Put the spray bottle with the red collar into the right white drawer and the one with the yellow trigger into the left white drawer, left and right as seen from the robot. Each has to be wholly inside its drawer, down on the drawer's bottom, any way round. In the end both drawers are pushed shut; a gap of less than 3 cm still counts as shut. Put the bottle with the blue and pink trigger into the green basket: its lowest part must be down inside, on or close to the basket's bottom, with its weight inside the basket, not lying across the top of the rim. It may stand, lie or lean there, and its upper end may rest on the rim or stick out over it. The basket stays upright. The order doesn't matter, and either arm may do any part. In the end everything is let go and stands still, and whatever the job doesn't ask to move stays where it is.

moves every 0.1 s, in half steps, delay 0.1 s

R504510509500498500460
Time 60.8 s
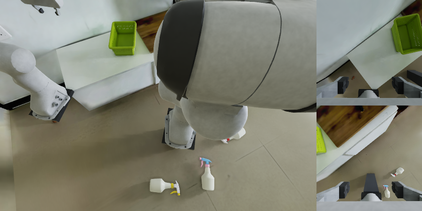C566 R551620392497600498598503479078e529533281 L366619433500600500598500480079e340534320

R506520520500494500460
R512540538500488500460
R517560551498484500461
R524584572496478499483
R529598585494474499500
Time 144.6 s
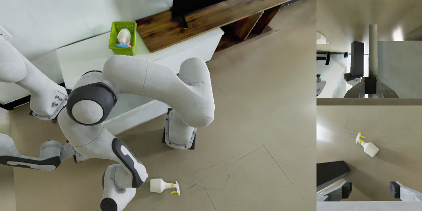C566 R475734231519596522430529434069e457597297 L392747295591507542458501591000e298635293

R612638420488430491500 L544506523505494495500
R612636426488430489500 L544506523505496495500
R613634432488432489500e556618384 L544506523505496495500
R602620444490440491500e560602393 L544506523505496495500
R588608451491446494500 L544506523505494495500e533516483
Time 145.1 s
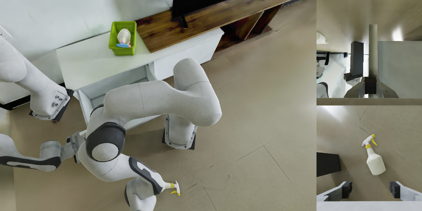C566 R498756221514596526470529409069e462616278 L392747295591507542458501591000e298634292

R565582460493460496500 L544506523505494495500e533516481
R547562466493470496500 L544506523503494497500
R522540476493484496500e529528466 L544506523503494497500
R508524483493494496500e517514479 L544506523503494497500
R501514488495498497500 L544506523503496497500
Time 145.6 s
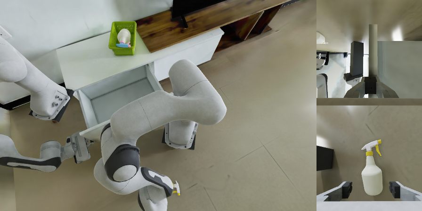C566 R507767217509596527489527404069e469625267 L392747295590507542457501591000e299634292

R501506488 L544506523505496495500
R503504488 L544506523505496497500
R507504487 L544506523505496497500
R506504491 L544506523503496497500
R505504495 L544506523503496497500
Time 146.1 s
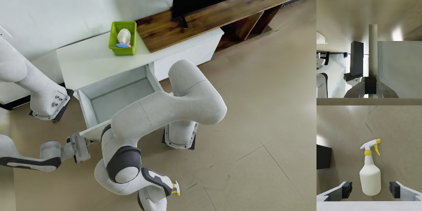C566 R506767216510596525490526404069e470625266 L392747295590507542458501591000e299634292

R505504497 L544506523503496497500
R502502499 L544506523505496497500
L544506523505496497500
L544506523505496497500
L544506523503496497500
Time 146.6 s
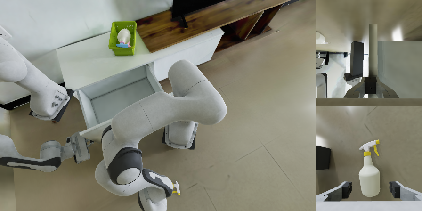C566 R507768216510596525490526404069e471626264 L392747295590507542458501591000e299634292

R507512504 L544506523503496497500
R513522505500498500500 L544506523503496497500
R522538509500494500500 L544506523505496497500
R530550511498490500500e535528467 L544506523505496497500
R536564513498488500500e547538460 L544506523505496497500
R539574516500486502500 L544506523505496497500
R538576515500486502500 L544506523505496497500
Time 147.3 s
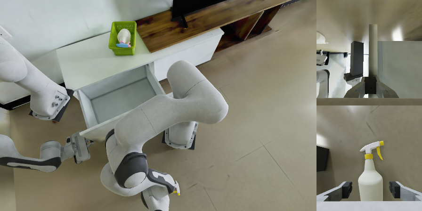C566 R512776219510596525495526404069e476631261 L392747295590507542458501591000e299634292

R534578514500488502500 L544506523505496497500
R523578514498492500500e552560481 L544506523505496497500
R513578513e559554475 L544506523505496497500
R505572512 L544506523505496497500
R503562507 L544506523503496497500
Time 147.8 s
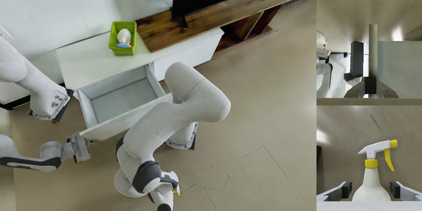C566 R517790223511596526500526403069e486640255 L392747295591507542458501591000e299634292

R504546501 L544506523503496497500
R506534499501496506500 L544506523503496497500
R508520500 L544506523505496497500
R507512504 L544506523505496497500
R504506509 L544506523505496497500
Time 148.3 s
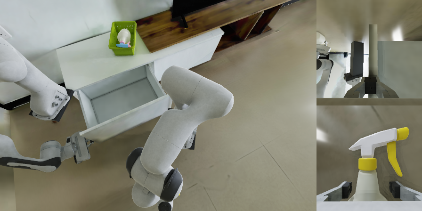C566 R518796222507596525501525403069e499642248 L392747295591507542458501591000e299634292

R499504512 L544506523505496497500
R499504514 L544506523505496497500
R501502513 L544506523505496497500
R505502512 L544506523505496497500
R506502510 L544506523505496497500
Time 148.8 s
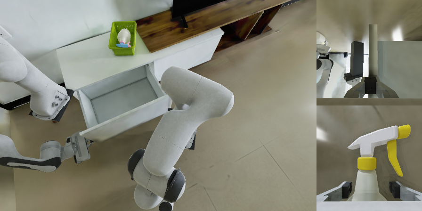C566 R517797223507596526501526403069e500642247 L392747295591507542458501591000e299634292

R506502510 L544506523505496497500
R506500508 L544506523505496497500
R505500505 L544506523505496497500
R505498503 L544506523505496497500
R506498501 L544506523505496497500
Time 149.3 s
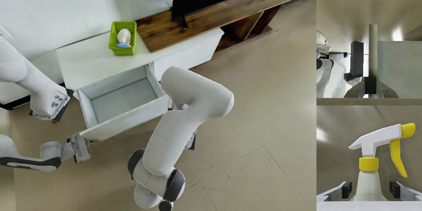C566 R517797224508596526500526403069e500643247 L392747295591507542458501591000e299634292

R504496499 L544506523505496497500
R503496497 L544506523505496497500
R499496496 L544506523505496497500
R497496495 L544506523505496497500
R495496495 L544506523505496497500
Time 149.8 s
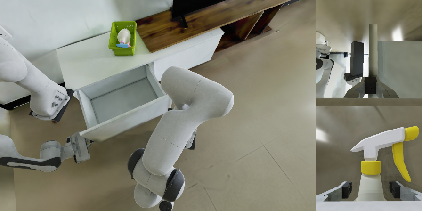C566 R518797224509596526500526404069e500643247 L392747295591507542458501591000e299634292

R495496495 L544506523505496497500
R495498495 L544506523505496497500
R497498495 L544506523505496497500
R497498495 L544506523505496497500
R497498495 L544506523505496497500
R497498497 L544506523505496497500
L544506523505496497500
L544506523505496497500
L544506523505496497500
L544506523505496497500
R500500502500500500460 L544506523505496497500
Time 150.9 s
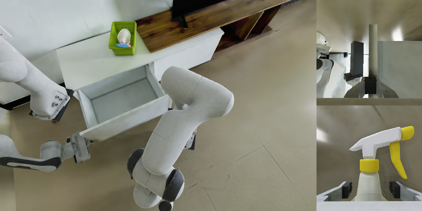C566 R518797224508596526500526403069e499643247 L392747295591507542458501591000e299634292

R500500500500500500460 L544506523505496497500
R500500500500500500460 L544506523505496497500
R500500502500500500470 L544506523505496497500
R500500502500500500473 L544506523505496497500
R500500502500500500473 L544506523505496497500
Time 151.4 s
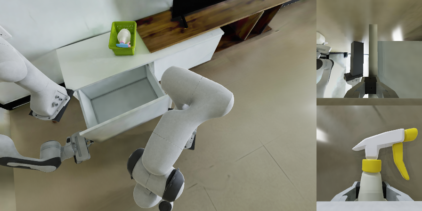C566 R518797224508596526500526403028e499642247 L392747295591507542458501591000e299634292

R500500500500500500473 L544506523505496497500
L544506523505496497500
L544506523505496497500
L544506523505496497500
L544506523505496497500
L544506523505496497500
L544506523505496497500
L544506523505496497500
L544506523505496497500
R499486498 L531506516505496497500
R499470496 L519506509505496497500
R496442491 L508506502505496497500
R495416486e457422490 L497506497505496497500
R490384481e442394492 L492506490505496497500
R485360476502504500490 L487508487503496497500
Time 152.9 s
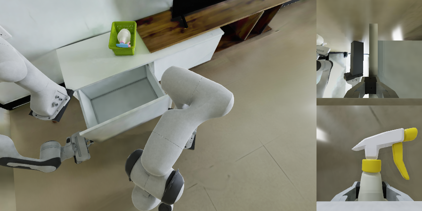C566 R517790220508597524502524403028e496635246 L391746295590506542458501591000e299634291

R456342487504518501490 L492508480
R430332500503528503490 L497508477504496499500
R405334527503540503490e393344559 L511508472504496501500
R392340548503548503490e390348581 L522508468504496501500
R388348566504554501490 L536506471506494501500
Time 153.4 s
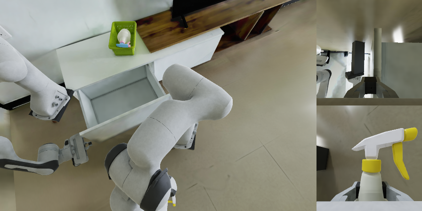C566 R503764217512597522485524404028e483612251 L390747290591505542458503591000e300634291

R388356572502556500490 L544506478506494499500
R396358576501556502490 L549508491506496499500
R404360574501558502490 L551510502508498500500
R410358575502558500490 L547514509508498500500
R414358576502560500490 L544518515508500502500
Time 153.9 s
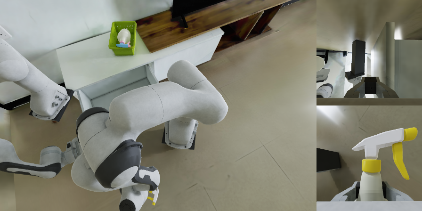C566 R480740230518597516452523415028e469589271 L396745288589505544455503589000e304634288

R417358583501560502490 L536518515506502501500
R419358590501558502490 L529518515505502503500
R424358597504558501490 L522516513505502503500
R429358600504556501490 L518514512
R432360605504554501490 L514512510
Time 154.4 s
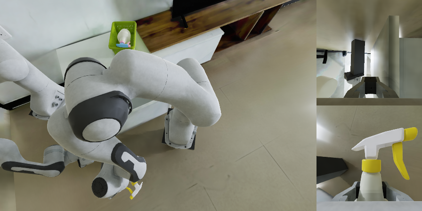C566 R461716245522597507423522440028e468568293 L399746290589504545455502589000e305636288

R435360610502552500490 L513512507
R439366619502554500490 L513512507
R443372626504556501490 L513512507
R447384637504558501490 L513510507
R452394643504560501490 L511508505
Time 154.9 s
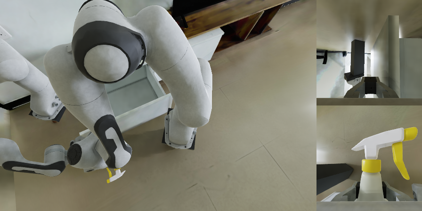C566 R446694267523597497406522473028e479549314 L399747291590505544456501590000e305636288

R460410653504562501490 L506504501
R465422658504566501490 L503502497
R475438665504568499490 L499500494
R483450667504568499490 L499500494
R495466667504568499490 L497500493
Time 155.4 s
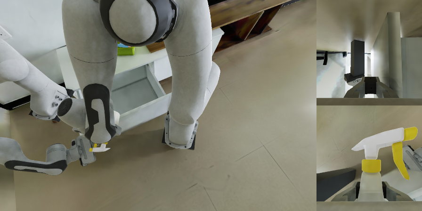C566 R437680298519597487404521517028e494539326 L401747292590504544456500590000e305637289

R503478667504570499490e552482539 L497500497
R516486668502570499490e546486540 L498500500
R524492668502574499490
R535496665502576499490
R542498660502576499490
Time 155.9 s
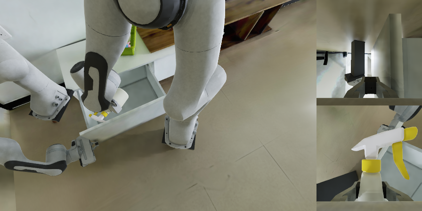C566 R439678331512597479422522558028e503537334 L400747291590505544456500590000e305637289

R547520647502572499490
R552542636504568499490
R544580601502554499490
R531614567500542498490
R513644532498526500490
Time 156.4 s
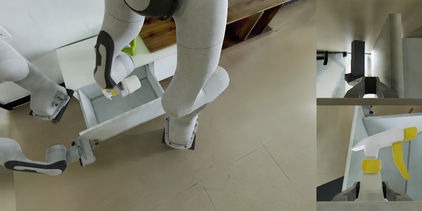C566 R450685358503598478450520584028e504541344 L400747291590505544456500590000e305637289

R497662512497516497490
R483670502497508497490
R475674502
R472668506
R471664510
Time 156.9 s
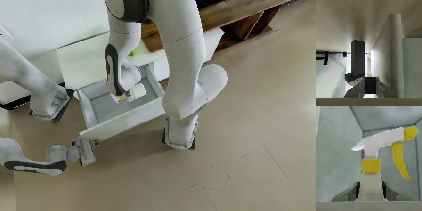C566 R452712359503597476455522587028e491559359 L400747291590505544456500590000e305637289

R472658516
R471656520
R472652522
R474650523
R475636521
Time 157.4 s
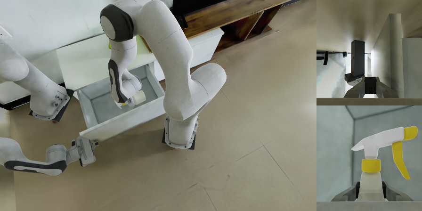C566 R450735362503597476457523587028e481581367 L400747291590505544456500590000e305637289

R477622517
R478596513
R481576512
R482550508
R485530505
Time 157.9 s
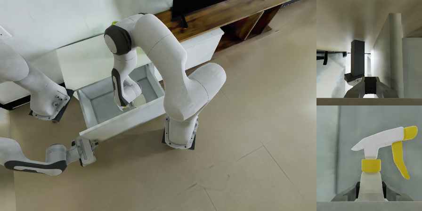C566 R449754364503597476458523588028e478598370 L400747291590504544456500590000e305637289

R487518503
R489512502
R492512500
R492512500
R494512499
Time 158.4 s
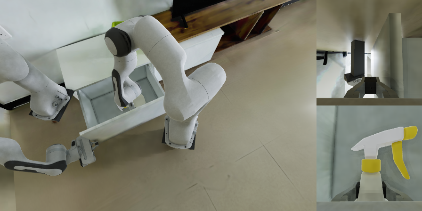C566 R447754365503597476456523587028e478600370 L400747291590504544456500590000e305637289

R496510499
R498508500
R498504500
hold
hold
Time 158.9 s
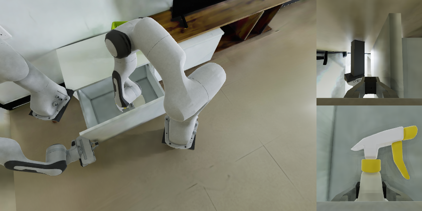C566 R447756365503597477456522587028e477602370 L400747291590504544456500590000e305637289

hold
hold
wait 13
R502496500500500500531
R502496500500500500531
R502496500500500500529
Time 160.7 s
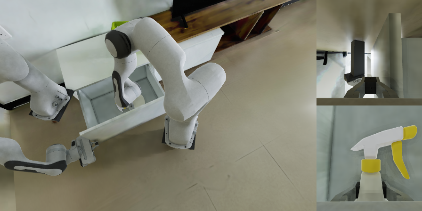C566 R447756365503597477456522587050e477602370 L400747291590504544456500590000e305637289

R502498499500500500508
hold
hold
hold
hold
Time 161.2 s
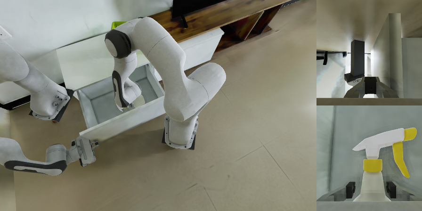C566 R447756365503597477456522587057e478600370 L400747291590504544456500590000e305637289

hold
R500484498
R501466496
R504434491
R506406485
R507374479
R508352473
R511338470
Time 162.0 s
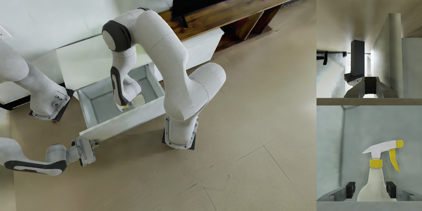C566 R447741363502598478456521587057e480587367 L400747291590504544456500590000e305637289

R515334471
R519328474 L498500501
R519324480494502499500 L497500505
R518322486494502499500 L494500509
R515322489 L493500513
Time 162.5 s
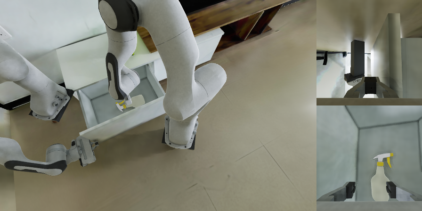C566 R448711359502598478455520587057e490560359 L400748292590504544456499590000e305637289

R514342493 L493500513
R512360495 L491498512
R510394494 L490498516
R508422494 L490498518
R505456495 L486498525
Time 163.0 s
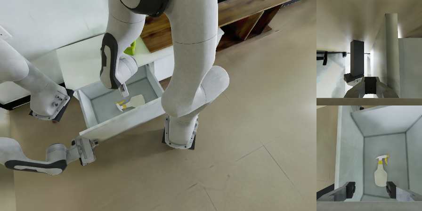C566 R449686359503598479457520588057e504541348 L400748293590504544456499590000e305637289

R503480495494498501500 L482498533
R499494496494498501500 L475498543
R497498497491498502500 L471498555
R495498497493498503500e507504514 L463498569
R494498499493498503500 L458498581
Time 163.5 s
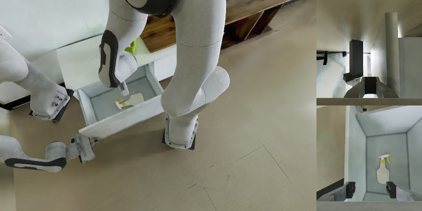C566 R450684359503598479457520588057e507538344 L397748298590503544456498590000e302637291

R494498499493496503500 L451498593
R496500501496496501500 L447498602
R494502501 L442498616495500503500
R492502500 L436498623495500503500
R490502500 L435498628495500503500
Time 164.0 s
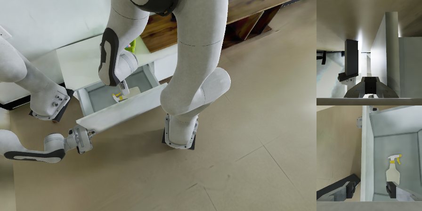C566 R451683359503597478456521587057e508538345 L389748315590502544456498590000e296636295

R492504500 L432498630493500503500
R496504501 L433500628493500503500
R498504500 L435500624493500503500
L440500615495498505500e472488524
L444500606495498505500e476490523
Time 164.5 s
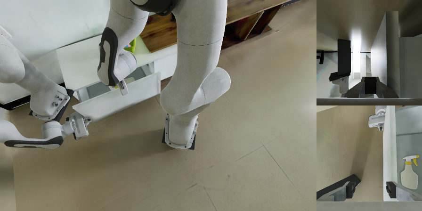C566 R450684358503597477456522587057e508539345 L378748338590501543457498590000e290636301

L450500591493498504500
L454500582493498504500
L461498567493500503500
L466498556493500503500
L471500543495500503500
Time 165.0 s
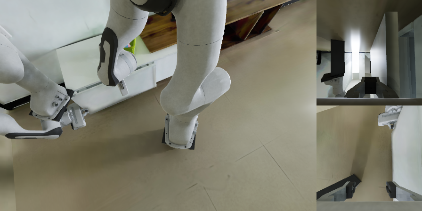C566 R450684358503597477456522587057e508539346 L371747353590502544456499590000e287636305

L477500536495500503500
L481502526495500503500
L485502521493500503500
L485502519493500503500
L487502520493500503500
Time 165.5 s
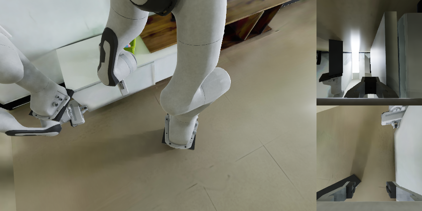C566 R450684358503597477456522587057e508539346 L368747357590502544456498590000e285636306

L485502521495500503500
L484502523495500503500
L484502525495500503500
L484502525495500503500
L484502523495500503500
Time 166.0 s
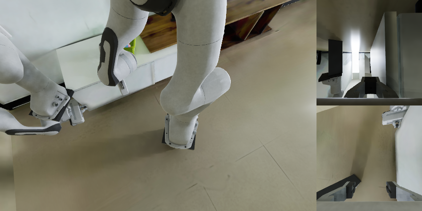C566 R450684358503597477456522587057e508539346 L367747359590502544456498590000e285636307

L486504523493500503500
L487504522493498503500
L487504522495498503500
L487504522495498503500
L487504522495498503500
L487504522495498503500
L487504522495498503500
L487504522495498503500
L487504522495498503500
L485504505495498503500
L480504487495498503500
L477504460495498503500
L473504432495498503500
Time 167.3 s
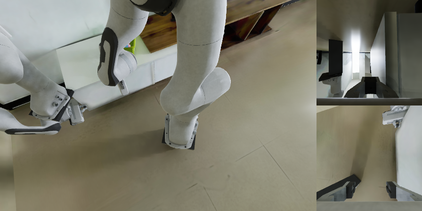C566 R450684358503597477456522587057e508539346 L367747358590503543457499590000e284635307

L473502413
L475502406
L482504422
L486504439
L490506463
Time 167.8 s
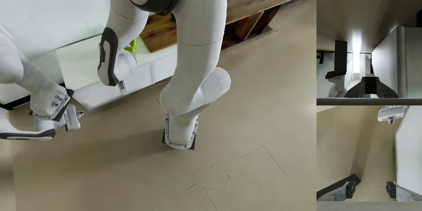C566 R450684359503597477456522587057e508539345 L363747345590504543457501590000e284631305

L495506478
L497506485
L497506487
L497506487
L497506487
L497506487
L499506487
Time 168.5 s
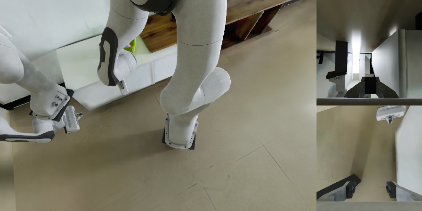C566 R450684359503597477456522587057e508539345 L362747343590504544456500590000e285630304

L502504492
L503502497
hold
hold
hold
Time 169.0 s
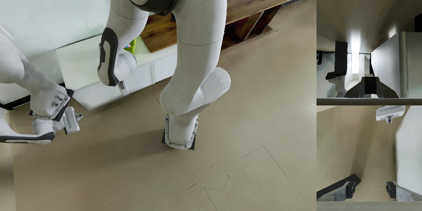C566 R450684358503597477456522587057e508539345 L363747342589504545455500589000e286630303

hold
L500500502500502500540
L500500502500500500540
L500500502500500500540
L500500502500500500540
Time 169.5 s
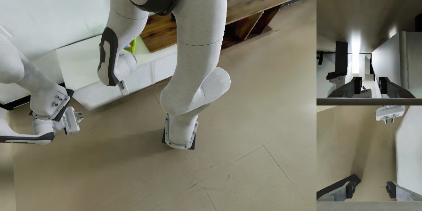C566 R450684358503597477456522587057e508539345 L363747342590504544456500590046e286630303

L500500502500500500524
L500500502500500500511
hold
hold
hold
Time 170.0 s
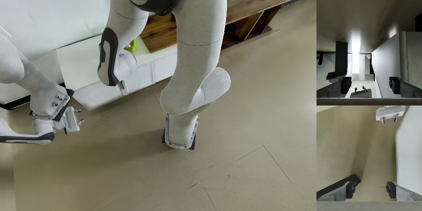C566 R450684358503597477456522587057e508539345 L363747342590504544456500590069e286630303

hold
hold
hold
hold
hold
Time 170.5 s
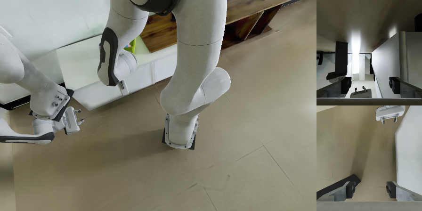C566 R450684358503597477456522587057e508539345 L362748342590504544456500590069e286630303

hold
hold
hold
hold
hold
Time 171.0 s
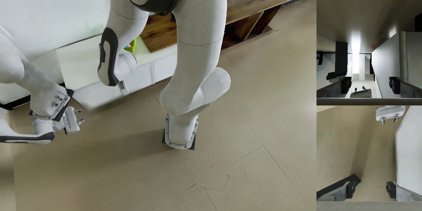C566 R450684358503597477456522587057e508539345 L362748342590504544456500590069e286630303

hold
hold
hold
